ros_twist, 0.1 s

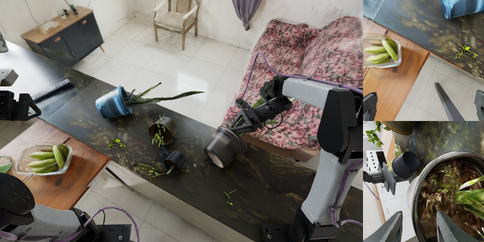R 330 -156 138, -22 81 -55, 23 -50 -83, 32. L 271 480 310, 45 0 -89, 1 -100 0, 90. Camera -42 41 692, 59 0 -80, -1 -100 0

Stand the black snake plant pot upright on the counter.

right_twist: {linear: {x: -0.016, y: 0.018, z: -0.015}, angular: {x: 0.00, y: 0.00, z: 0.00}}
right_gripper: {position: 0.032}
left_twist: {linear: {x: 0.000, y: 0.000, z: 0.000}, angular: {x: 0.00, y: 0.00, z: 0.00}}
left_gripper: {position: 0.090}
